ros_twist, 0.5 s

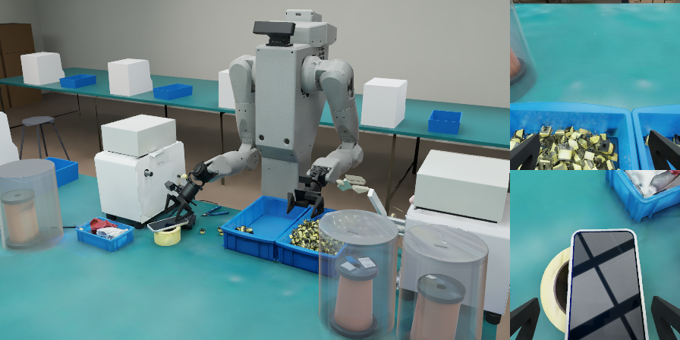R 549 -243 97, 65 -31 -70, -44 -90 -2, 89. L 451 263 177, 93 4 -36, 3 -100 -2, 89. Camera 1926 870 923, -83 -44 -34, -47 88 0

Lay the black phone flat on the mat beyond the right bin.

right_twist: {linear: {x: 0.014, y: -0.025, z: -0.034}, angular: {x: -0.02, y: 0.02, z: -0.04}}
right_gripper: {position: 0.090}
left_twist: {linear: {x: 0.000, y: 0.000, z: 0.000}, angular: {x: 0.00, y: 0.00, z: 0.00}}
left_gripper: {position: 0.089}
